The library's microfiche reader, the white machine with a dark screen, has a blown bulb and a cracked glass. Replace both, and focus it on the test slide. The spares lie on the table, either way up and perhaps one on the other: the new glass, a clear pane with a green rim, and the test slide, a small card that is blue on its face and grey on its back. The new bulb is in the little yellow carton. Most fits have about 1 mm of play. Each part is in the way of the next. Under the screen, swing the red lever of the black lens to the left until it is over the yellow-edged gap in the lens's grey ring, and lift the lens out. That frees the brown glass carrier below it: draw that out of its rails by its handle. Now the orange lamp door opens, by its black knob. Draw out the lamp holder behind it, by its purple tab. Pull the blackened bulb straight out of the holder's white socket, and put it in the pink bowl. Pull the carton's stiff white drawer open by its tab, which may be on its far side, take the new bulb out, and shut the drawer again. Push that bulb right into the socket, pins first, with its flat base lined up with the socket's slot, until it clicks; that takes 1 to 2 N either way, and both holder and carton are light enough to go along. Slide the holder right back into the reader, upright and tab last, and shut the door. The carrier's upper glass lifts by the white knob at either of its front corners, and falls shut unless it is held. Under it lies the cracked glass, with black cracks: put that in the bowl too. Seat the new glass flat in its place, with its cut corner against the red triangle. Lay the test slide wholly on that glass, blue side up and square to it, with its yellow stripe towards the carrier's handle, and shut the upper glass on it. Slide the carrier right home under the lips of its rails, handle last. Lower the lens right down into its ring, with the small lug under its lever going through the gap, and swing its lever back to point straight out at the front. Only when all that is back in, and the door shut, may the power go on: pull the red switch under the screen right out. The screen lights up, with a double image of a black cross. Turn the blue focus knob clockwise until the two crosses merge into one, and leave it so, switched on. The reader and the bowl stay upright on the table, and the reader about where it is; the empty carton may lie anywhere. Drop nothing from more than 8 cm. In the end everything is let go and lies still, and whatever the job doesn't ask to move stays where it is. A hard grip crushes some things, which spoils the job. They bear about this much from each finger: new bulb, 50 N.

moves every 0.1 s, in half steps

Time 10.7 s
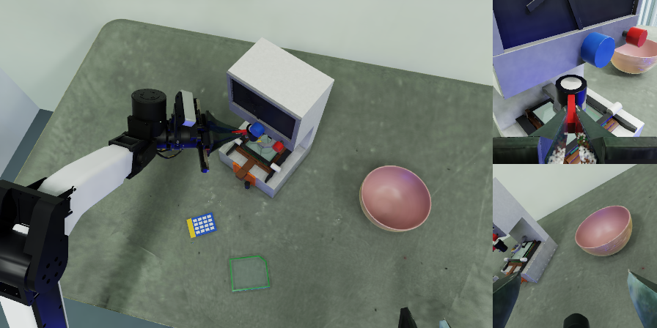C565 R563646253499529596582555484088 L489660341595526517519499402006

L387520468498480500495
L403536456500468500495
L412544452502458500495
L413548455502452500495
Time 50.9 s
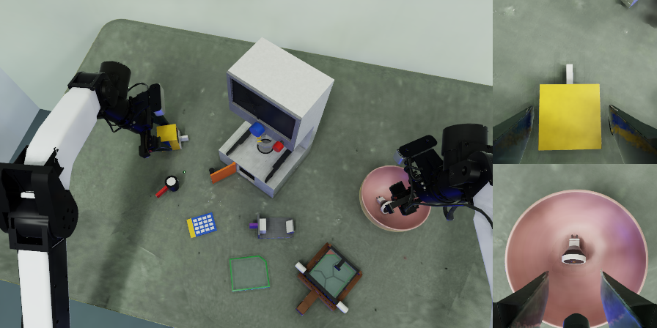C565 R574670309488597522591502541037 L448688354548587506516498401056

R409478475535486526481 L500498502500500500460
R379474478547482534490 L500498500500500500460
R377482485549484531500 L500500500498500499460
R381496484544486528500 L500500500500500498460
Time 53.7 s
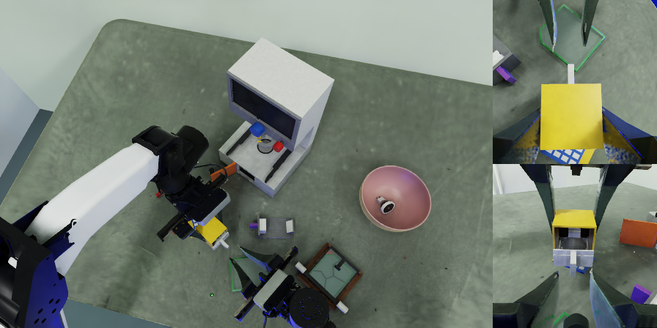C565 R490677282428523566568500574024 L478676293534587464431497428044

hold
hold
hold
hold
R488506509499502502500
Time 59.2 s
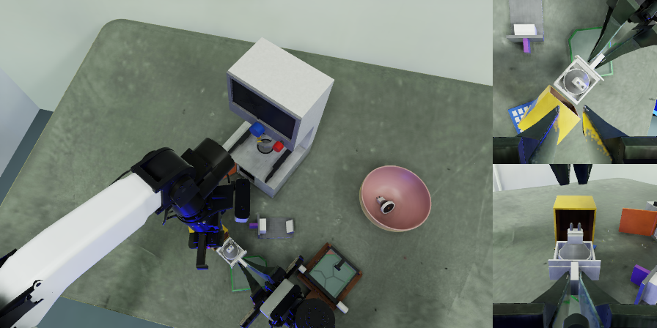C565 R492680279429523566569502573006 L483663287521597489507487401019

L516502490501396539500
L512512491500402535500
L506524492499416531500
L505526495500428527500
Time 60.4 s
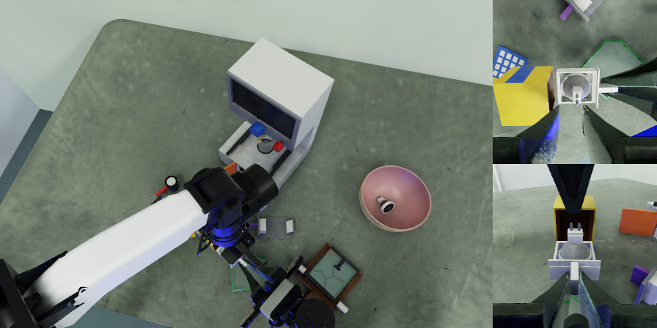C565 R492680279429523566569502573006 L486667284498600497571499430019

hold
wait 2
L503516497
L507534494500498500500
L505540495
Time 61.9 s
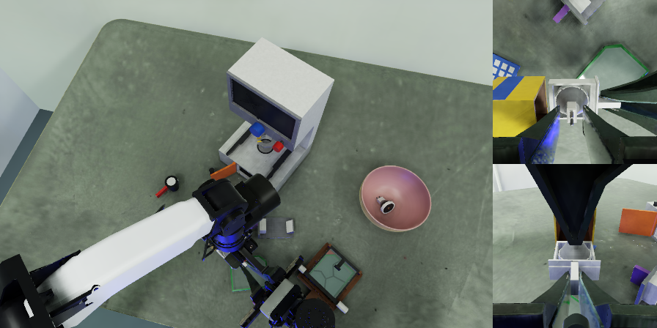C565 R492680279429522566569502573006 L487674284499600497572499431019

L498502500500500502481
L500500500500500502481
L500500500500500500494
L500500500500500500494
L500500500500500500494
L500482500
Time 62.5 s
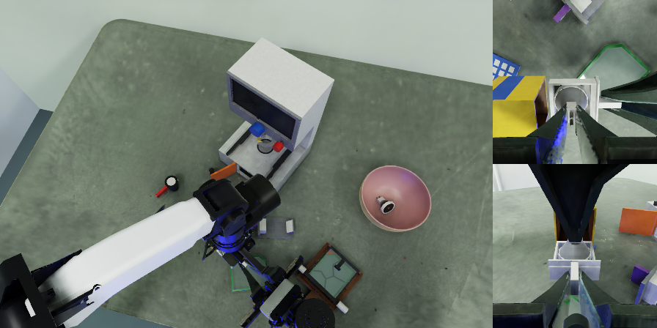C565 R492681279429523566569502573006 L487674284498600497572499431007

L500464500
L500440498
L499426496
L501424496498494492494
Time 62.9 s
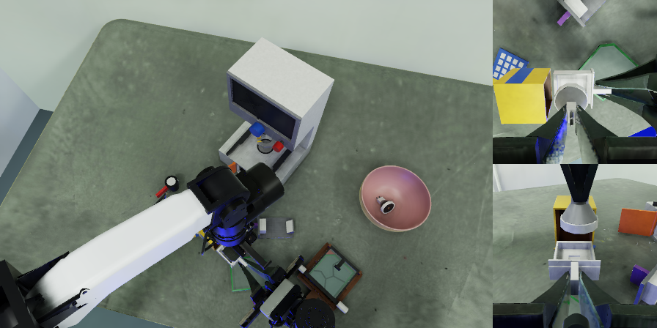C565 R492680279429522567569502573006 L488663284499600498572499431007

L501430496499488486494
R533500467 L514460497495470464494
R567500436 L524486498493456446494
R580494423497498495495 L536500506490452433494
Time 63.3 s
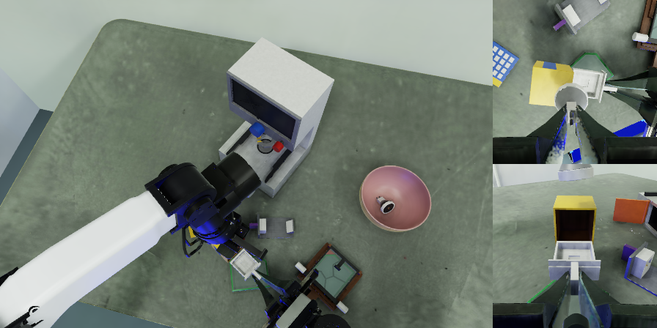C565 R501681271430524567570502572006 L489658283521598496583480448007

R580486423497494488495 L543498508491454428494
R584480432487488470495 L546494509488458427494
R588480437472482453495 L548492511486464425494
R590484437464480445495 L547492513483472424494
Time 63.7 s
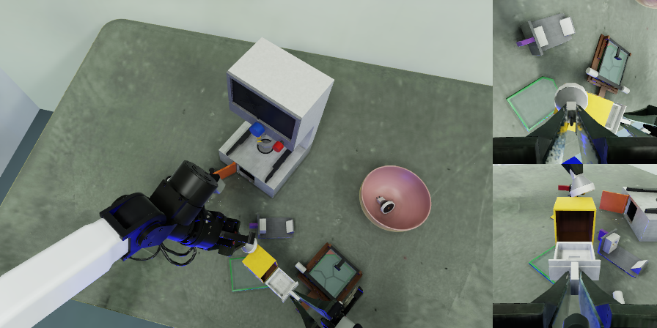C565 R519671262433540563567493574006 L494661284562579499576440475007

R590490431460478444495 L544492512481476424494
R595488434459478448495 L547482509481486420494
R596476437461478452495 L548476511481494420494
R594464448466478455495 L547478509481506422494
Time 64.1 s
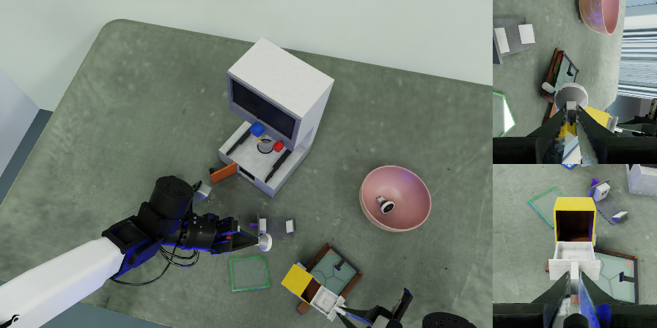C565 R538663254447571546557490581006 L501664285590543497543410496007

R594460454467478457496 L545478506483516424494
R599462466468478454496 L542476502487528431494
R601462473468478452496 L537476499493536438494
R604472489465476449496 L520474497501526461494
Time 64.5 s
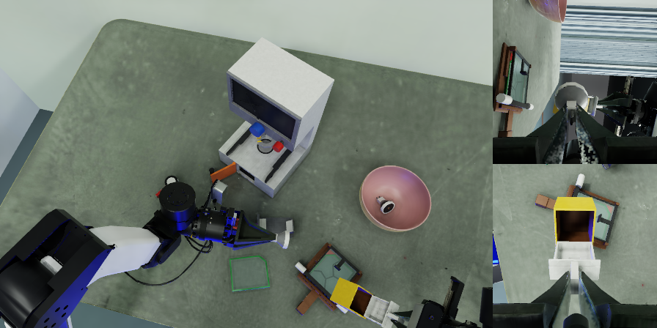C565 R558654252470591527545489589006 L509665287598505480506400505007

R606480503462478447496 L502474493506512482494
R599502525462478445496 L499478496506504492494
R589518542464478445496 L497490497
R563534548468482454496 L497490497505502497494
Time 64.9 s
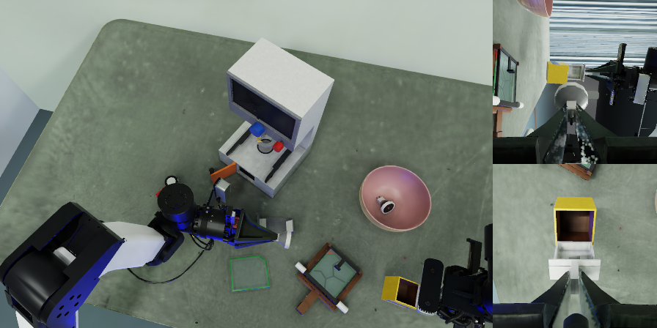C565 R577656261503600503531496595006 L509663287597501478502400504007

R544538547474486463496 L497492497
R525540535482490476496 L499494496
R517540527487494482496 L500496498
R507534513491496490496
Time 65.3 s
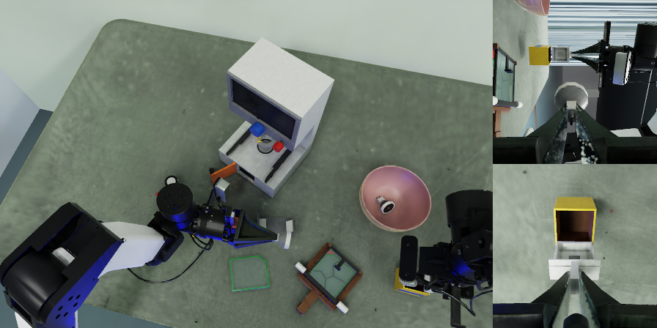C565 R582664269519598495525501597006 L509662286597500477501400503007

R502532501495498495496
R499534494
R498538492
R496540493
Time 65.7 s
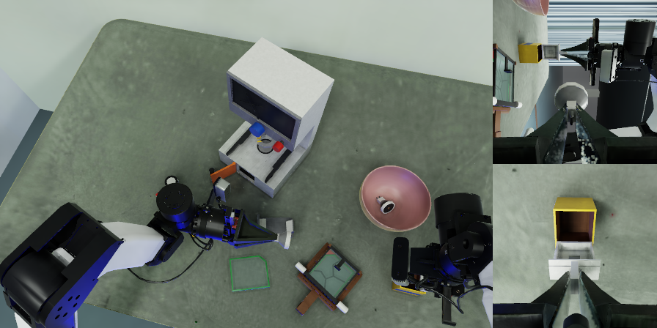C565 R583670270521598494524500597006 L509662286597500477501400502007

R496544493
R496546493
R496546493
R496538493
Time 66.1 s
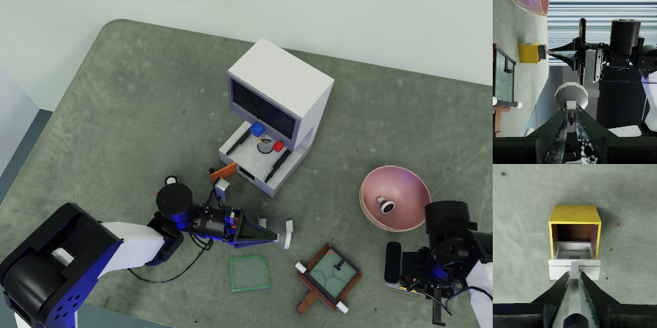C565 R583678270521598495524500597006 L509662286597500477501400502007

R496532493
R496520493
R496510491
R494504491
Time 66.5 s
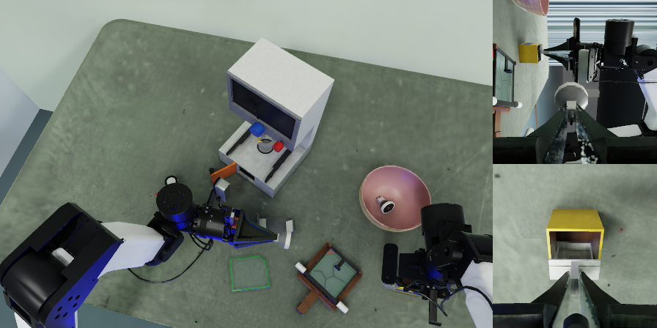C565 R583681270521598494524500597006 L509662286597500477501400502007

R494504491
R496504491
R496504491
R494504493
R494504493
R497504495
R497510495
R497516495
R497514495
R495512495
R494512493
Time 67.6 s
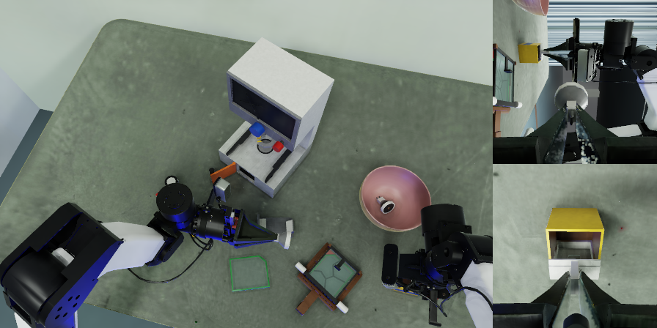C565 R583681269522597495525500597006 L509662286597500477501400502007

R494512493
R492512494
R492510494
R493510496
R492512494
R492510494497500505520
R493510496497500505520
R493508496497500505513
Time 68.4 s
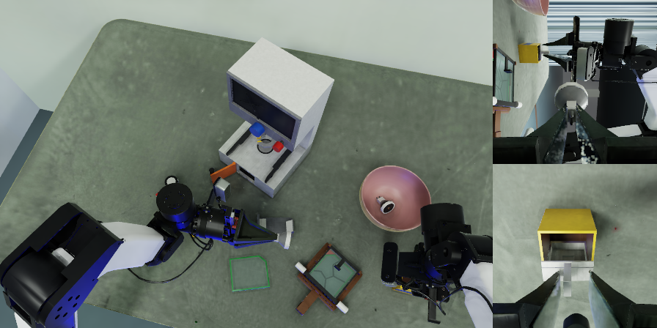C565 R583681271523597497525498597022 L509662286597500477501400502007

R490508486493500506500
R486478485494500508500
R483446488494500508500
R446436505501498520524
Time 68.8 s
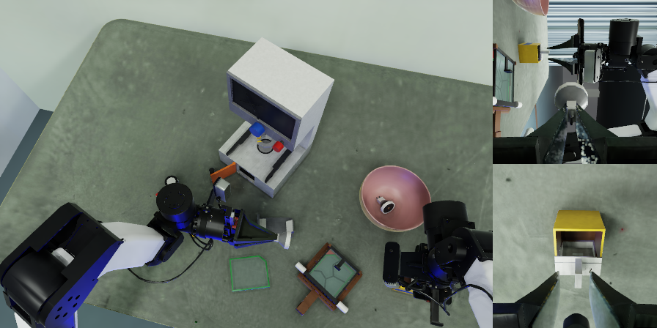C565 R580676270518598494525502597028 L509662286597500477501400502007

R408444520508496533524
R382460523507496544512
R381462525507498544500
R381464527509498543500
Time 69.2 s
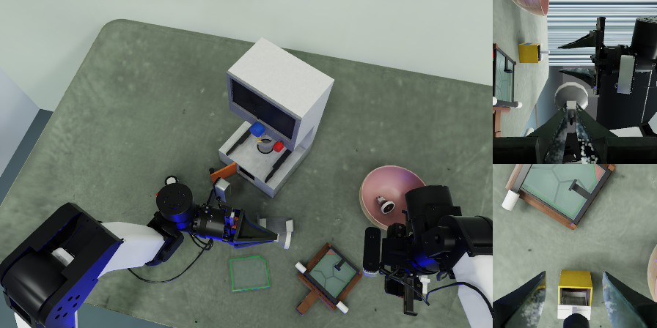C565 R559669275492600499521503598045 L509662286597500477501400502007

R381464529509498543500
R380462529509498545500
R378462532511498545500
R379460534511498545500
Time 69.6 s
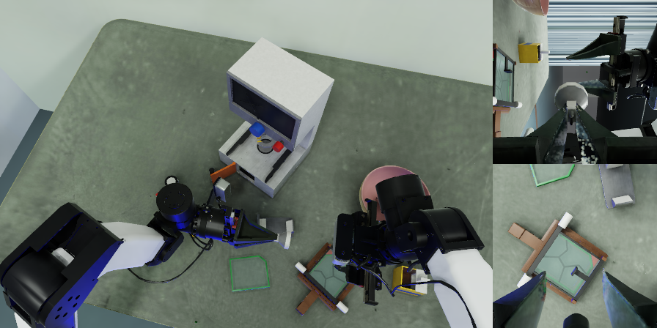C565 R537663279465594503518504598045 L509662286597500477501400502007

R380460538513498546500
R397464532512500540500
R414466529510500533500
R451478520507500519500
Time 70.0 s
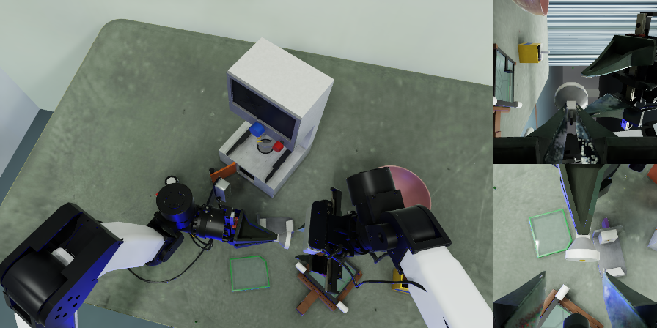C565 R519659283445583506517504599045 L509662286597500477501400502007

R481486513504500509500
R498490509
R500490508
R500490508
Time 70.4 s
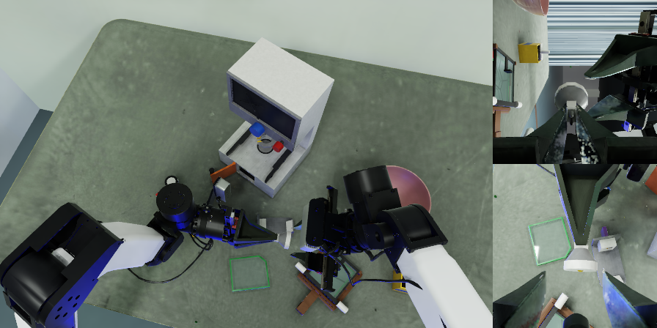C565 R517658284443582507517504599045 L509662286597500477501400502007

R499492506
R499494504
R499496504
R499496502
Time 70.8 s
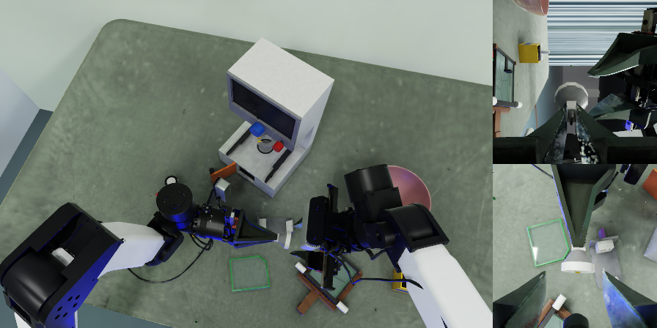C565 R517658285443582507517503599045 L509662286597500477501400502007

hold
hold
R493518504500504498500
R485536508498508499500
R483542506497506497500
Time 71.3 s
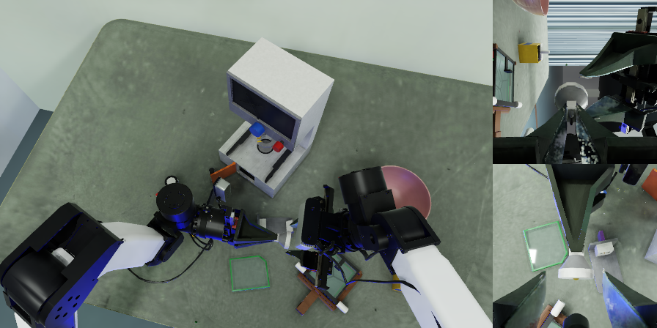C565 R515661285442581508519503598045 L509662286597500477501400502007

R485538506
R493524504
R499514502
R502508501
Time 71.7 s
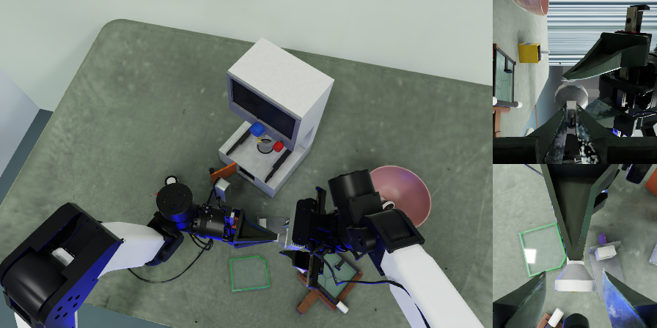C565 R513664286442581509519503598045 L509662286597500477501400502007

R504508499
R504508499
R504508499
R502506500
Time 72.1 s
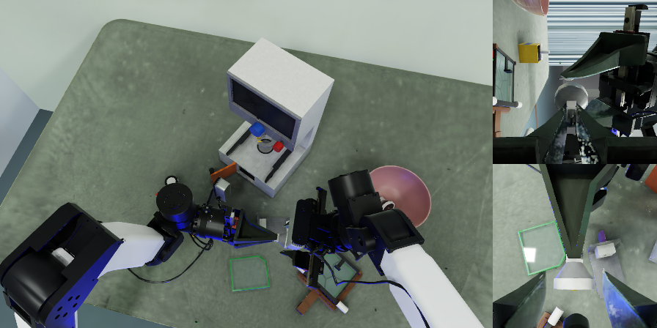C565 R513664286443582509520503598045 L509662286597500477501400502007

R502504500
hold
hold
hold
R500500500500500500460
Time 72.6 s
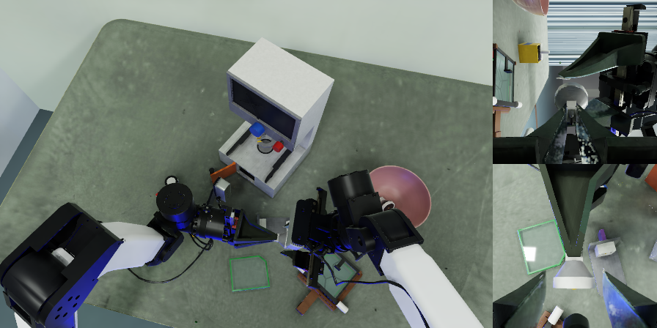C565 R514665286444582509520503598038 L509662286597500477501400502007

R500500500500500500460
R500500500500500500470
R500500500500500500470
R500500500500500500470
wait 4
L500500498500502500516
L500500498500502500516
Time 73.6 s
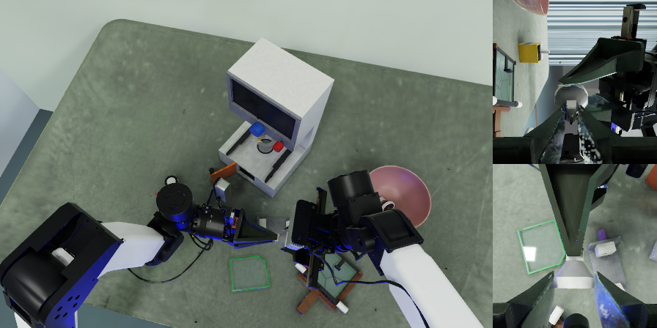C565 R514665286444582509520503598031 L509662286597500476501400502016

L498500500500500500511
hold
L471502509502500500500
L442504516506500501500
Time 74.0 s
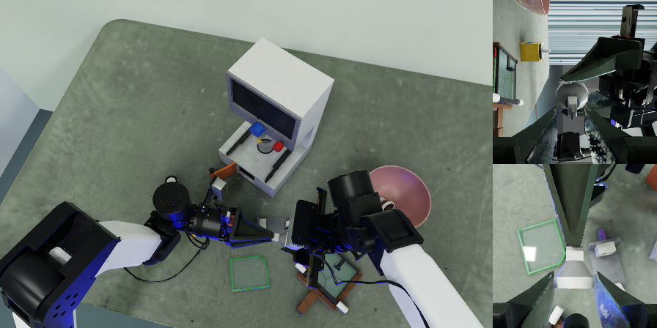C565 R514665286444582509520503598031 L506662287597501477501400502022

L442522523544502504500
L456540521581506505500
L470556520601508508500
L472562519607508509500
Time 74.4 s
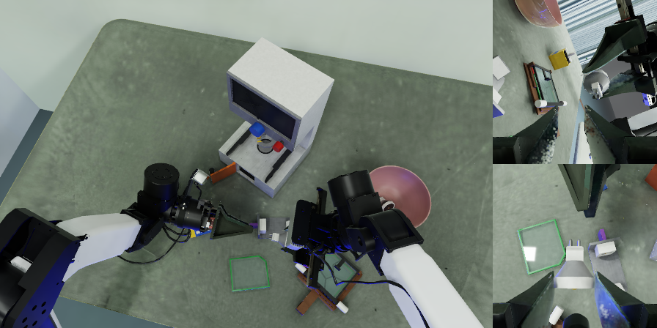C565 R514665286444582509520503598031 L497669292596515478504411455022

L474560521611506508500
L475558525613506507500
L478552526609506508500
L480548526601506508500
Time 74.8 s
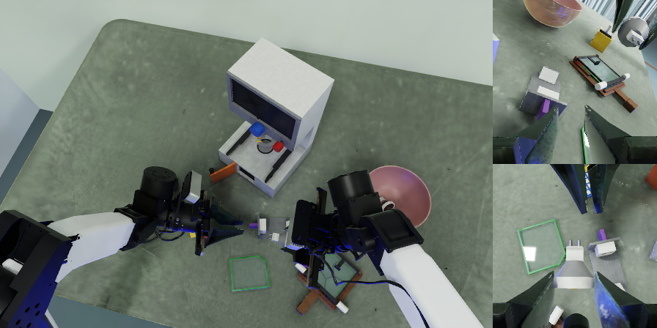C565 R514665286444582509520503598031 L493679296594531491504460409022

L483538523586506506500
L486530520573504505500
L491518513542502502500
L498508507516502500500
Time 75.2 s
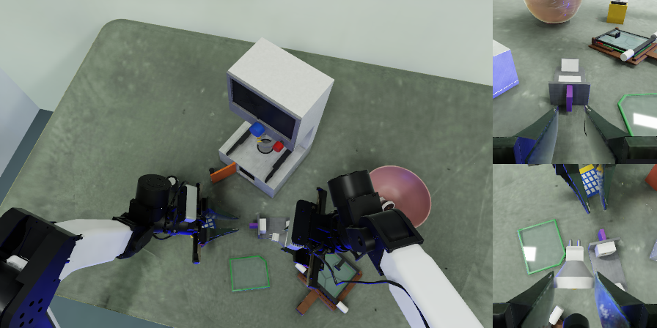C565 R514665286444582509520503598031 L490684298594535501502497400022

L499504502
hold
hold
hold
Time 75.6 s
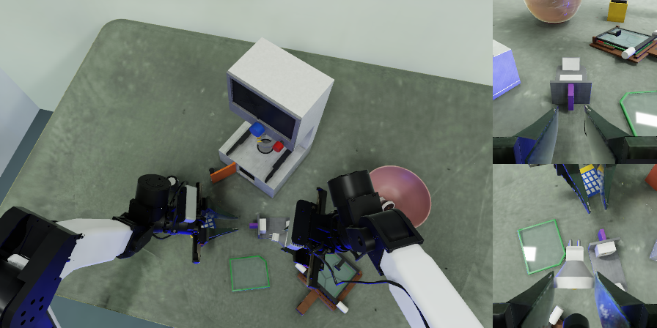C565 R514665286444582509520503598031 L490684299594535501502499400022

hold
hold
hold
L516512500
L535524502
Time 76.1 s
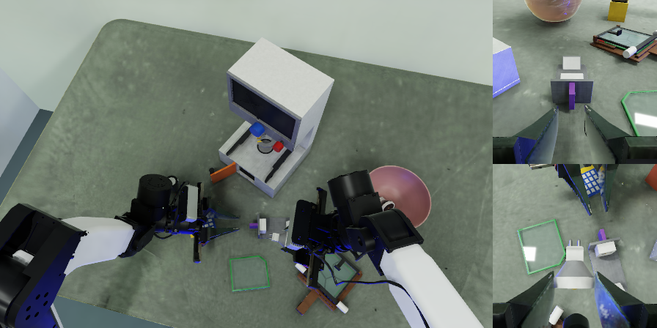C565 R514665286444582509520503598031 L492686299594535501502498400022

L538524503
L532516505
L528514505
L526516506
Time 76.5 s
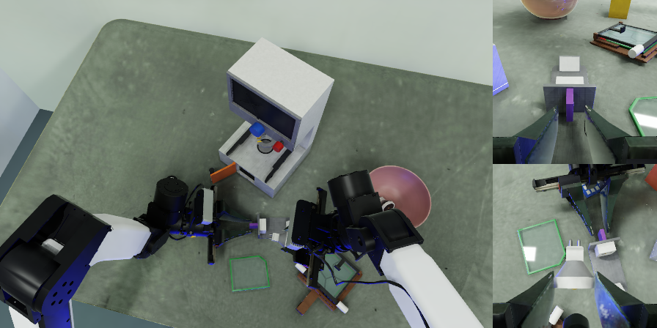C565 R514665286444582509520503598031 L498690299594535500501497400022

L517510504
L505502505
hold
hold
hold
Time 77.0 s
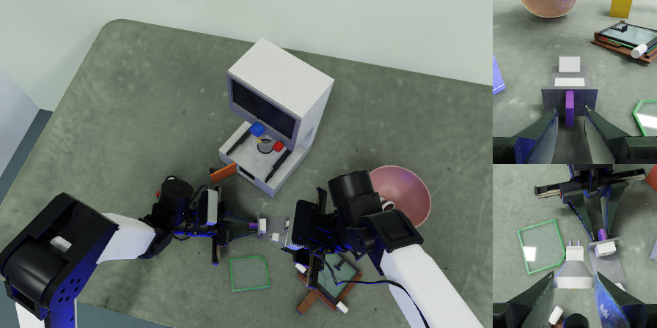C565 R514665286444582509520503598031 L500691299594535500501498400022

L500500502500496502478
L500500502500498502478
L502500500500498500492
L500500500500500500496
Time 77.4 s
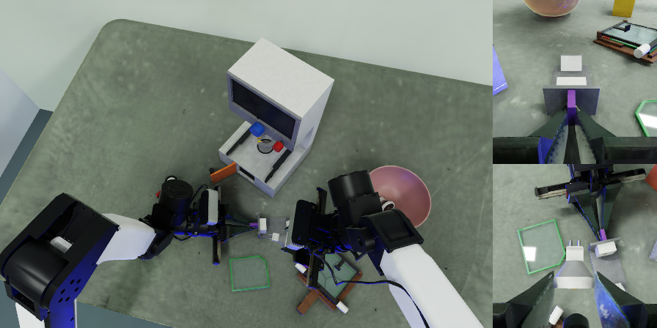C565 R514665286444582509520503598031 L500691299594535501502498400006

L500500500500500500495
L500500500500500500495
L500474492
L501448485
R512508522500476500490 L504440464
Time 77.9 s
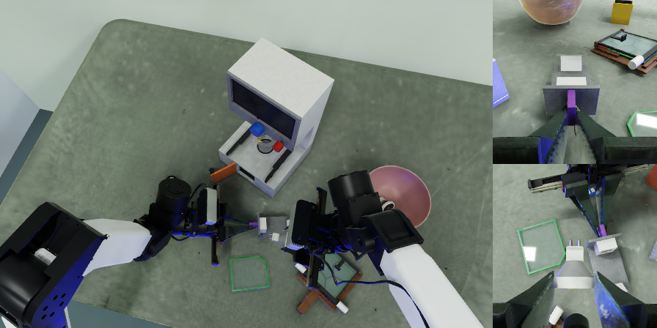C565 R514665287444582507518503598031 L500685297594535502503498400006

R521514542502452500490 L503450446
R519530528502460500490 L501474463
R505534503500476500490 L501488487
R493532496500488500490
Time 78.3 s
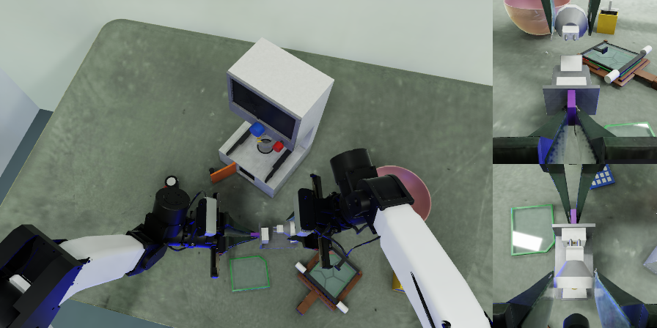C565 R516671292444583497499503600031 L500680291593536501502498400006

R491532498
R494520499 L500496502
R498508500 L500496502
hold
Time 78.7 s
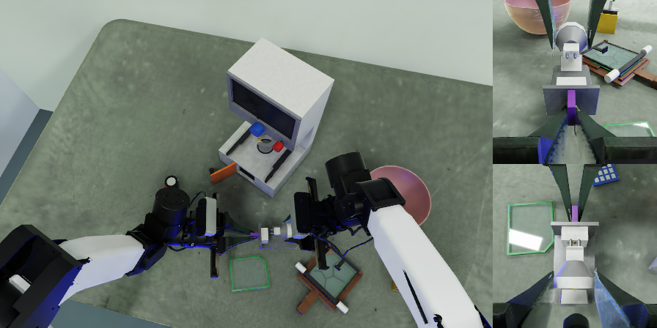C565 R515674292444583496497503600031 L500680291593536501503497400006

hold
hold
R500512498
R500524500
R500532500
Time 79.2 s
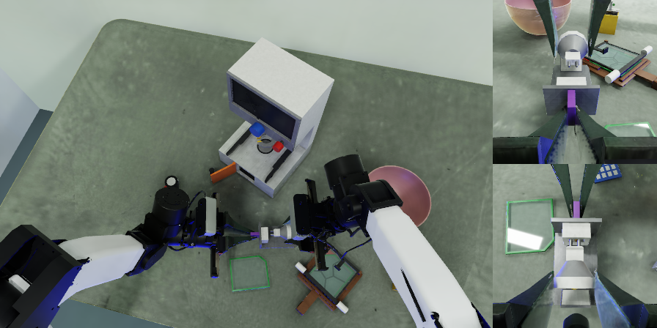C565 R515677292444583496497503600031 L500680291593536502503498400006

R500532500
R500522502
R499514502
R496506501
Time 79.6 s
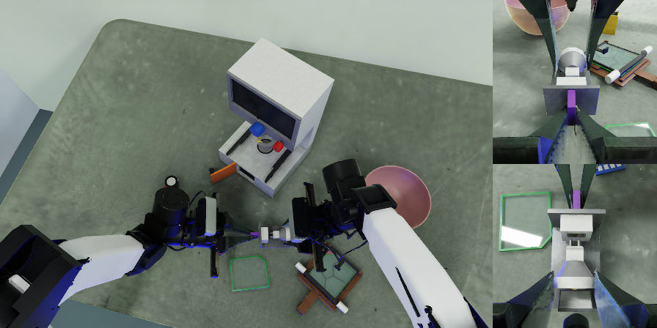C565 R515680292444583496497502600031 L500680291593536502503498400006

R494504499
R492502500
R491502498
R494502499
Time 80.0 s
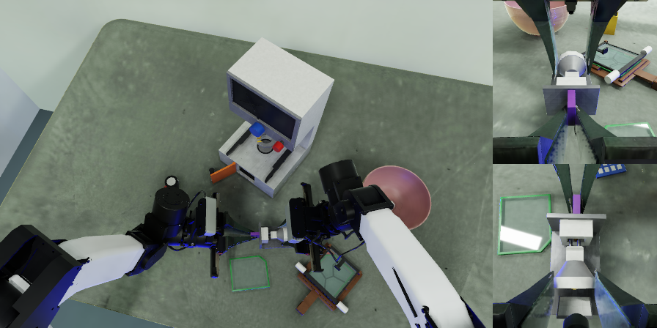C565 R514681292444582496496502600031 L500680291593535501502498400006

hold
hold
hold
hold
hold
